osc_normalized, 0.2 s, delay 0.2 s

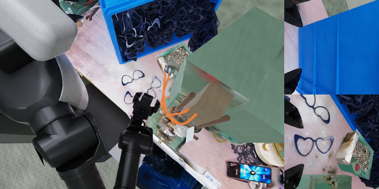R 324 -159 45, 62 39 -68, 50 -87 -4, 83. L 267 341 254, 79 -21 -58, -26 -97 0, 92. Camera 152 -336 1059, 14 20 -97, 82 -57 0

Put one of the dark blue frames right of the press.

[-0.001, -0.003, 0.005, 0.000, 0.000, 0.000, -0.80, 0.000, 0.000, 0.000, 0.000, 0.000, 0.000, -1.00]
